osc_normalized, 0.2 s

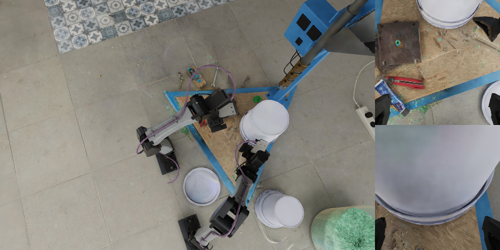R 458 89 88, 60 55 -59, 68 -73 0, 90. L 286 250 292, 44 -6 -90, -12 -99 1, 90. Camera 42 10 1262, 10 26 -96, 94 -35 0

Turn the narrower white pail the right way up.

[-0.040, -0.339, 0.172, -0.075, 0.011, 0.052, -1.00, 0.148, -0.250, -0.126, -0.040, 0.038, -0.226, -1.00]
